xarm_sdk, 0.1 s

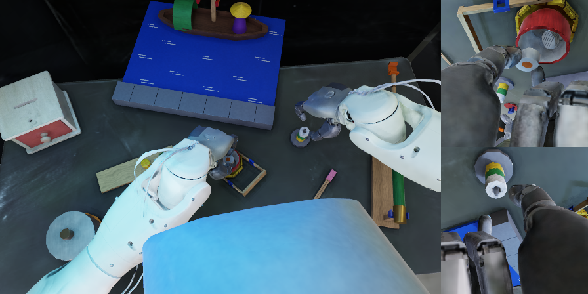R 477 -212 87, 0 0 -100, -98 -19 0, 35, tips -44 -74 199, -40 -116 198, -20 -77 98, -1 -80 91, 17 -86 81. L 413 -2 77, -3 -20 -98, 99 -16 0, 18, tips -44 84 194, -42 110 194, -20 75 101, 1 78 94, 18 84 83. Camera 173 44 791, 36 -4 -93, -11 -99 0
right.set_servo_cartesian([476.6, -212.2, 87.1, -180.0, 0.2, -79.3])
right.set_gripper_position(312)
right.move_thumb(-43.6, -73.9, 199.4)
right.move_index(-40.1, -115.6, 198.3)
right.move_middle(-20.2, -76.8, 98.3)
right.move_ring(-0.6, -80.0, 91.4)
right.move_little(16.8, -86.3, 80.9)
left.set_servo_cartesian([413.1, -2.1, 76.8, 179.9, 11.8, 80.8])
left.set_gripper_position(162)
left.move_thumb(-43.7, 84.4, 193.7)
left.move_index(-42.5, 110.4, 193.6)
left.move_middle(-20.3, 75.3, 100.6)
left.move_ring(0.5, 77.8, 94.5)
left.move_little(18.3, 83.9, 82.9)

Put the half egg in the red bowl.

right.set_servo_cartesian([476.6, -212.2, 87.1, -179.9, 0.2, -79.4])
right.set_gripper_position(325)
right.move_thumb(-43.5, -74.3, 199.3)
right.move_index(-39.9, -114.9, 198.1)
right.move_middle(-20.3, -76.9, 98.3)
left.set_servo_cartesian([414.3, -2.6, 65.1, 179.8, 11.8, 80.8])
left.set_gripper_position(0)
